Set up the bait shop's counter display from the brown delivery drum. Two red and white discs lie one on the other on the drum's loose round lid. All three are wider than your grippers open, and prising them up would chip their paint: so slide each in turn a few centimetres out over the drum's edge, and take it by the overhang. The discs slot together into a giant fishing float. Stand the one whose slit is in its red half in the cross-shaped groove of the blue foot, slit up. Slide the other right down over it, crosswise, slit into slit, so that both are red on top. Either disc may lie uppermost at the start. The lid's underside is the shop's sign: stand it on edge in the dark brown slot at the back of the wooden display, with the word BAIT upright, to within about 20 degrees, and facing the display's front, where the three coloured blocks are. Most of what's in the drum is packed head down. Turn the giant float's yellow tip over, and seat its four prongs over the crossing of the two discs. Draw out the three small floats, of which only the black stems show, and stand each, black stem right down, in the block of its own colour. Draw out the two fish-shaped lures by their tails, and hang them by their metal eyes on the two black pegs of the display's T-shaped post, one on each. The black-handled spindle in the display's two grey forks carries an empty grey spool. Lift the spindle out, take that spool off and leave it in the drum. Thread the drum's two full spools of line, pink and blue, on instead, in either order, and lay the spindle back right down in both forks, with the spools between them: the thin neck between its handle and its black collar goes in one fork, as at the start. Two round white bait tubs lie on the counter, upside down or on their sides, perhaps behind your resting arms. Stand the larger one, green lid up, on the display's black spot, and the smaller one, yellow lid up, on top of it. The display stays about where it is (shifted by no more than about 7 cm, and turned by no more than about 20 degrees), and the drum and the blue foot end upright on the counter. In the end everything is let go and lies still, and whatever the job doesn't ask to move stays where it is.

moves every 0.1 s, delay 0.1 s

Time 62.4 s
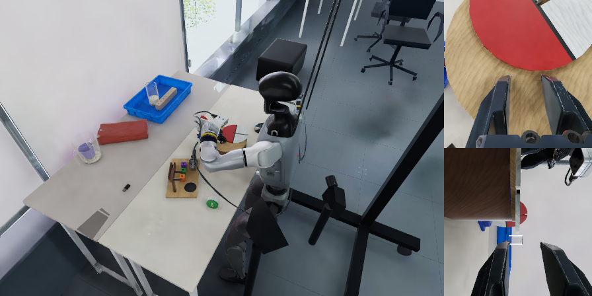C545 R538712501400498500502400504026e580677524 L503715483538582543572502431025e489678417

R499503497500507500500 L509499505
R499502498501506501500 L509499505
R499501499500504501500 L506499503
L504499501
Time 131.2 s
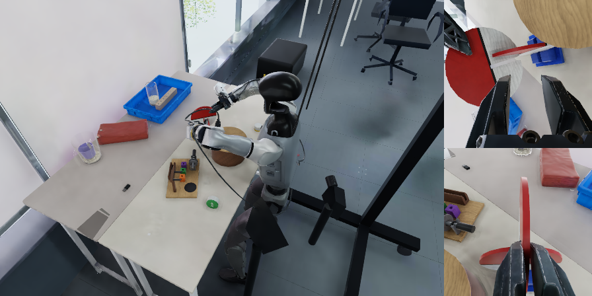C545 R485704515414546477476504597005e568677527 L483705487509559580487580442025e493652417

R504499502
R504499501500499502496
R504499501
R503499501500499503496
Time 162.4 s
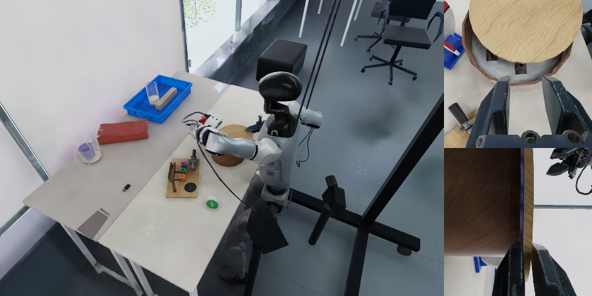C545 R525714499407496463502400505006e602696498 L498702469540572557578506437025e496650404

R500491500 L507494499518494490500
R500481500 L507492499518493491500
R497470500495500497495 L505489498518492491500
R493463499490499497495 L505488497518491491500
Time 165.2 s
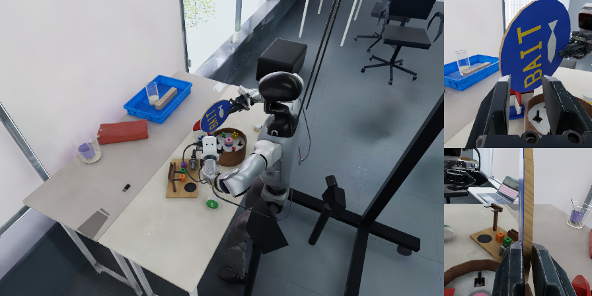C545 R501689495422506438437492578006e578668524 L486680455490492599599505510025e510662380

R494491500493499497495 L503502499
R493488500491499497495 L503502500
R493489500491499497495 L502502500
R494490500494499498495 L503502500
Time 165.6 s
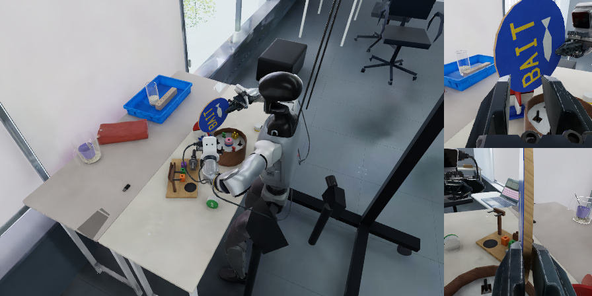C545 R500688494423505436436505577006e578669524 L486680455490492599599505510025e510662380

R496492500 L503502500
R498494501 L503502500
R498492501 L503502500
R498492501501500503495 L503502500
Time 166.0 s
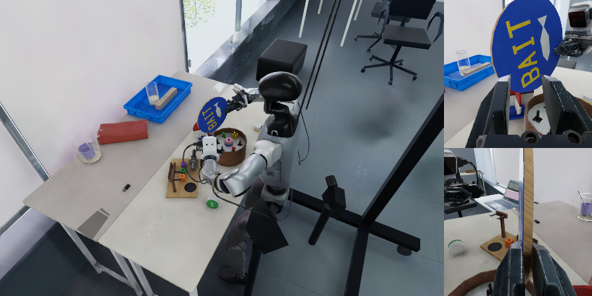C545 R499688494423505436436508577006e577670525 L486680455490492599599504510025e510662380

R498492501501500503495 L502501500
R498492501501500503495
R498492501501500503495
R498492501501500504495
R498492501501500504495
R498492501501500504495
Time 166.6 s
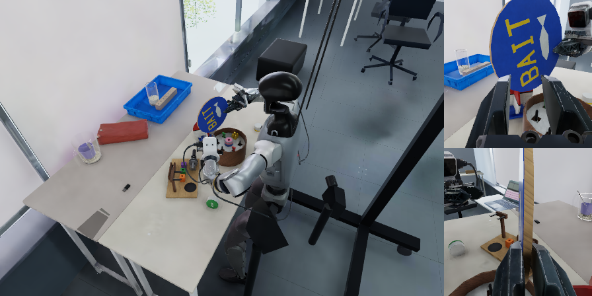C545 R499688494423505436437509577006e577670525 L486680455490492599599504510025e510662380

R498492501502500503495
R498492501502499503495
R498492501502499504495
R498492501501500504495
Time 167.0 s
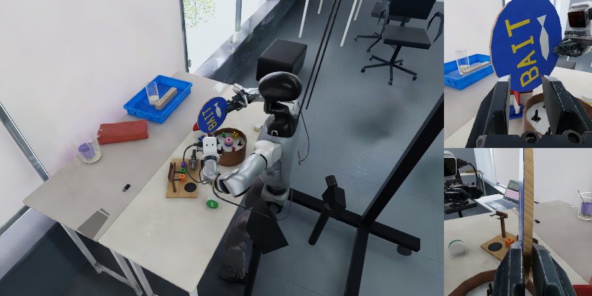C545 R499688494424505436436508576006e577670525 L486680455490492599599504510025e510662380

R499493501501500503495
R499493500501500503495
R499492500502500504495
R498491500501500504495
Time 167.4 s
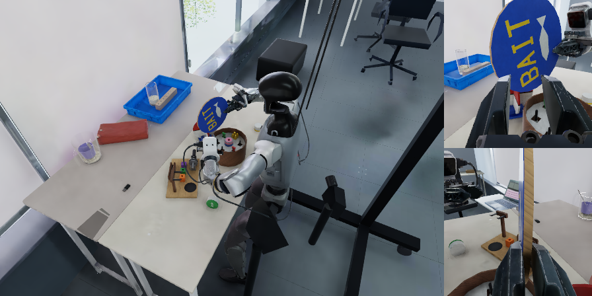C545 R499688494424505436436509576006e577670525 L486680455490492599599504510025e510662380

R498491500501500504495
R498492500501500504495
R498492500501500504495
R498492500502500504495
R499492500502499503495
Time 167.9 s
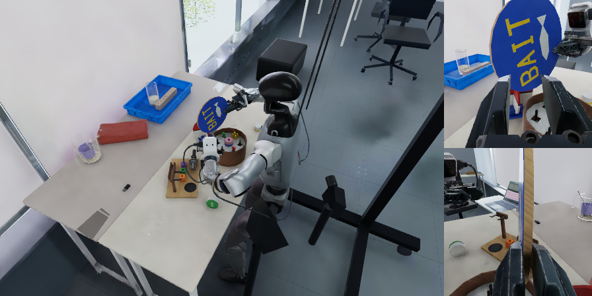C545 R499688494423504436436509577006e577670525 L486680455490492599599504510025e510662380

R499492500502499503495
R498492500502500503495
R498491501501500504495
R498491501501500504495
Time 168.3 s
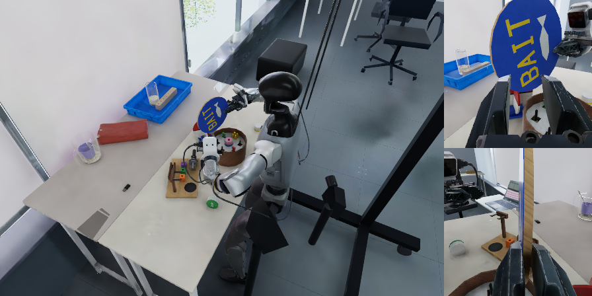C545 R500688494424505436436509576006e577672525 L486680455490492599599504510025e508663381

R494491504495497502495 L496497508504505497500
R490490508488494501495 L492495516509511493500
R488492509483494500495 L485494519510512489500
R489498508482494498495 L482494515509511488500
R490497504481495500495 L485496511507511487500
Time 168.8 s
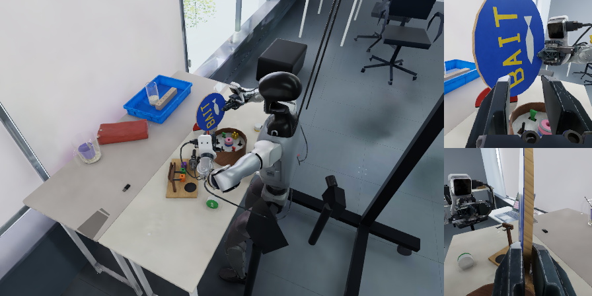C545 R496687495428493431431522569006e573679525 L486679461506482598599492492025e502666386

R490495503481496501495 L487499510505511485500
R492493501481496502495 L489497509505511484500
R494491500481497503495 L492492510505512486500
R496488500481497502495 L494489510506512487500
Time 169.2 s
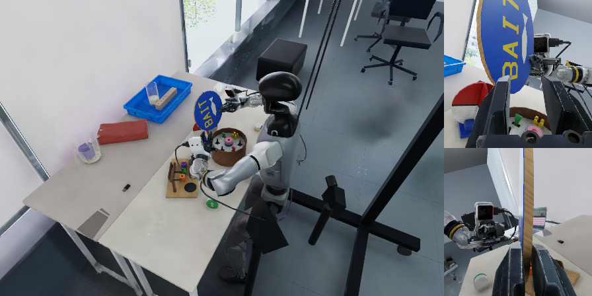C545 R493687494432474432428541556006e569688524 L484683465516475595591467476025e499676388

R497486500482498502495 L494490508505510488500
R498487501487498502495e497513495 L494491505504507491500
R500485500489499502495e500512495 L494492504504506492500
R502483501490499501495 L494493505504506492500
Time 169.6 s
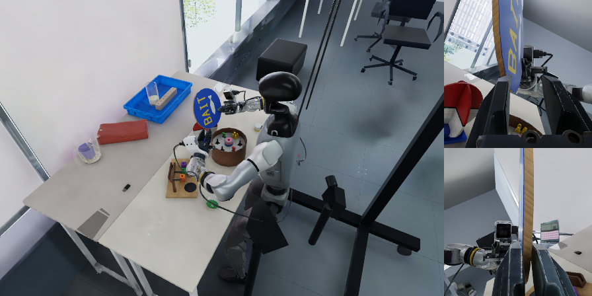C545 R493686493432465436428551548006e569692523 L483683467522470593584458467025e499683390

R503481501489500500495 L495495506505506490500
R502483500492499502495 L495495503504504493500
R501486501496500503495e500507497 L495494500503501497500
R500489501499500504495e498507497 L495493499
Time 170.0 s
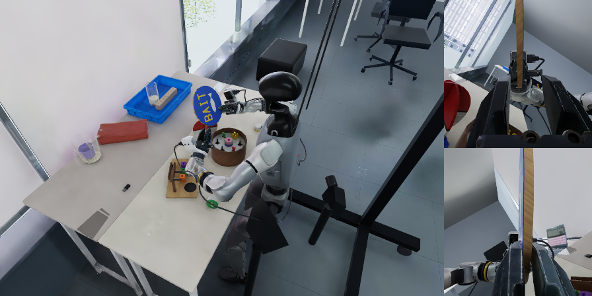C545 R494684492431460439430558541006e570694522 L482683469524464590578451460025e499686392

R500490501501501504495 L497494499
R500492501502500503495 L497494499
R500492501502500503495 L497494500
R500492501502500503495 L497494500
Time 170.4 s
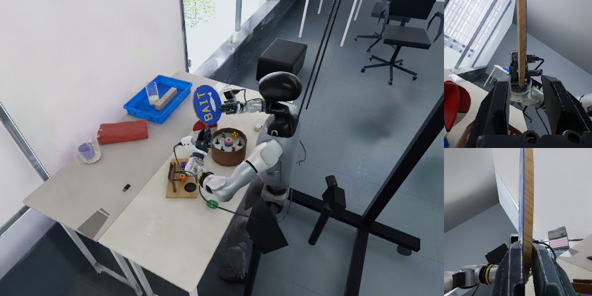C545 R493684493431460439430558541006e570695521 L482683469524464590578452460025e499687392

R501491501502500504495 L497494500
R501491501502500504495 L497494500
R501491501502501504495 L497494499
R500491501502501504495 L497495500
R500491501502501504495 L498496500
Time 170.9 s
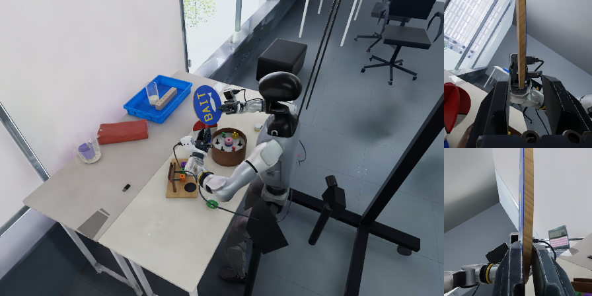C545 R493684493431460440430558541006e570695521 L482682469523464590578452460025e499687392

R500491501502500504495 L498497500
R500491501501500504495 L499497500
R500491501501500504495 L499497500
R501490500501500504495 L499497500
R501490500502500504495 L499497500
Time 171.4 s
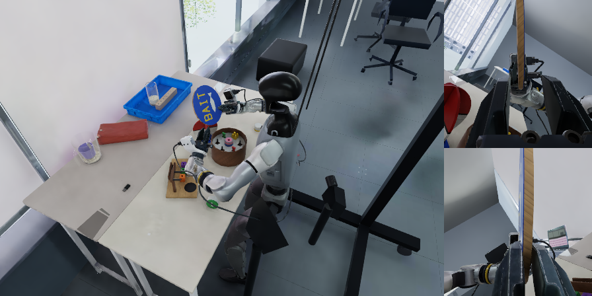C545 R493684493431460439430558541006e570695521 L482682469523463590578452460025e499687392

R501490500502500504495 L499497500
R500491500501500504495 L499497500
R500490500501500504495 L499498500
R500491500501500504495
R500490500502500504495
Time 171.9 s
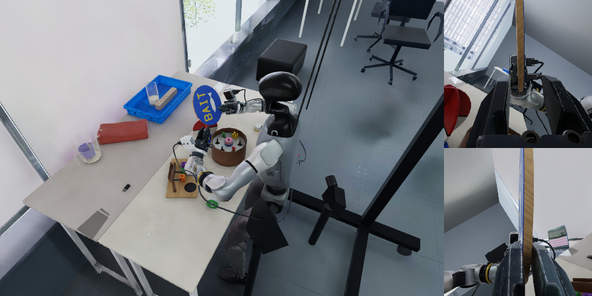C545 R493684493431460440430558541006e570695521 L482682469523463590578452460025e499686392

R500491500502500504495
R500491500502500504495
R500491500502500504495
R500491501502500504495
R500491501501500504495
R501492501501501503495
R501493500
R501493500
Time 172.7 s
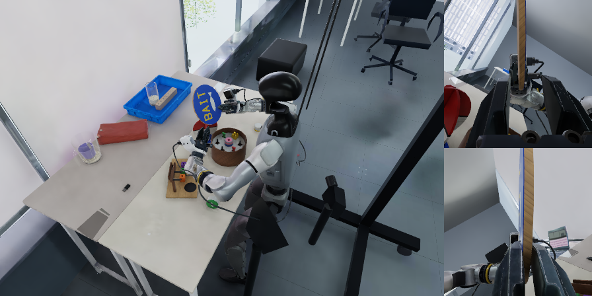C545 R493683493432460439429557541006e570695521 L481682469523463590578452460025e499686392

R500494501
R500495501
R500495501
R500495501
R500495501
R500495501
R501495501
R500496501
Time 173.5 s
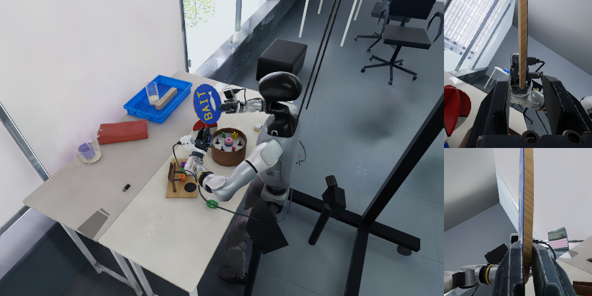C545 R493682493432459440429556542006e570695521 L481682469523463590578452460025e499686392

R500497500
R500498499
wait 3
L501499504501503499500
L501497509502506498500
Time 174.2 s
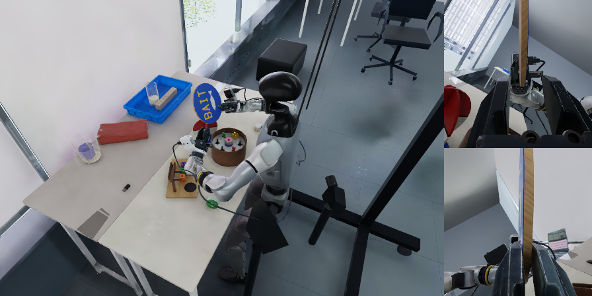C545 R493682493432459440429556542006e570695521 L482681469525462589577452458025e498687393

L502495513502505498500
L503495513500503498500
L503497509e502511504
L504496509e503513504
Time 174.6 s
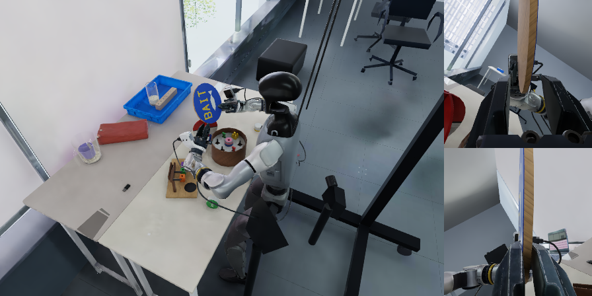C545 R493682493432459439428556542006e570695521 L481680473526461588575450456025e497688396

L506495509
L505494509
L505498506
L505497506e503510505
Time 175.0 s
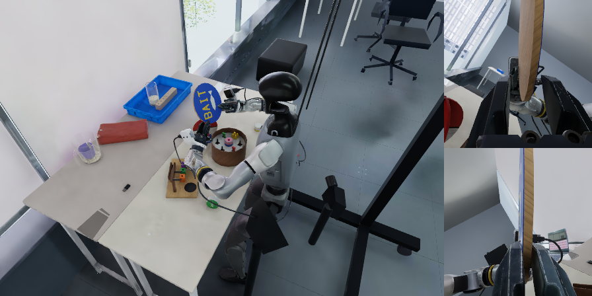C545 R493681493432459439428556542006e570695521 L482678475526461588575450456025e498691397

L505497507e503513506
L505496508
L504497507
L504499505
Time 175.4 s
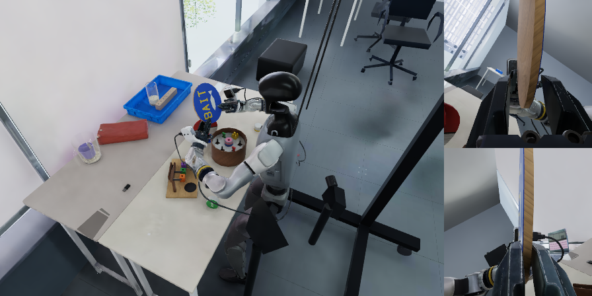C545 R493681493432459439428556542006e570695521 L483677478526461588575450456025e498693398

L505499503
L505499502
L505499502
L504500502
